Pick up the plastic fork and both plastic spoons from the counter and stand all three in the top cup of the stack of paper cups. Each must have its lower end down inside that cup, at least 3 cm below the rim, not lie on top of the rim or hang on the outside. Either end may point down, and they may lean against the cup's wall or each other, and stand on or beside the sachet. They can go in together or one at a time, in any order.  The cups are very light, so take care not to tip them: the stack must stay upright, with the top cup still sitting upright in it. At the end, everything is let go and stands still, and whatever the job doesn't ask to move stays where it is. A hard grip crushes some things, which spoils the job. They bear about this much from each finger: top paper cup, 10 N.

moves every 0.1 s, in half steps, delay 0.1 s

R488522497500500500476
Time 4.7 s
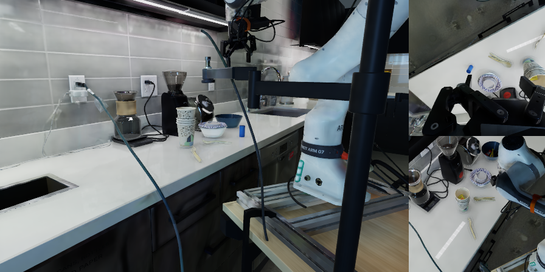C513 R535494535509595528409520463088e600431419

R476542491500500500476
R455574486500500500479
R439596481500502502489
R427618477
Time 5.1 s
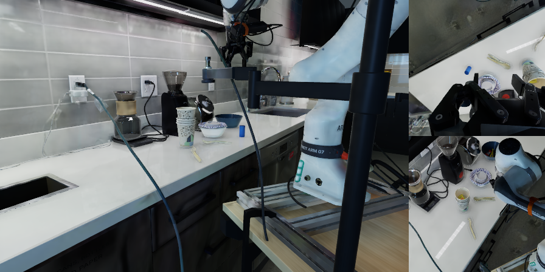C513 R532500533510595528410521462065e599431420

R421630476
R419636474492514506500
R417638472482526511500
R415638472471538517500
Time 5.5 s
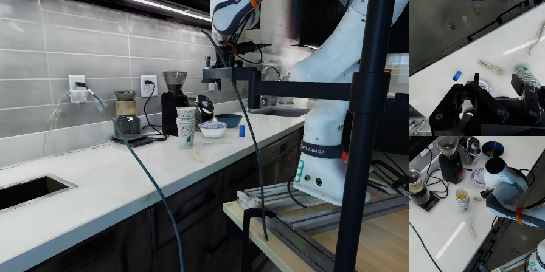C513 R522518529510596527409520464064e595428426

R413640478463548522500
R411640482461552522500
R407640484461552520500
R403638485471538513500
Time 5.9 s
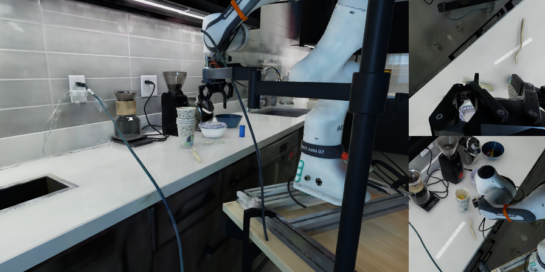C513 R511539524505599511402507481064e586424441

R401638483480524509500
R407628484488514507500
R415618486494508502500
R430598491496506502500
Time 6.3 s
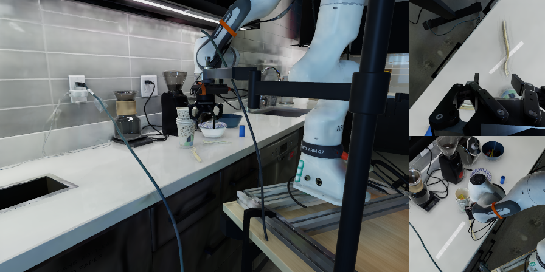C513 R500559520501600501400501492064e577424462

R438582497498506502500
R454552502
R468528504
R478508509
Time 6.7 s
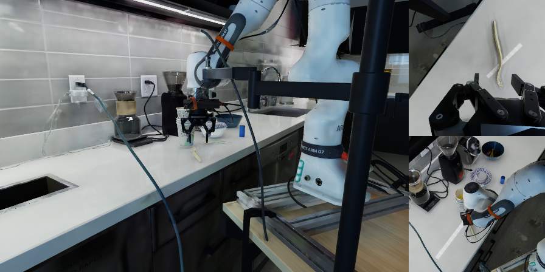C513 R494571518501600499400501493064e571428476

R486498511
R488496511
R492496510
R494498506
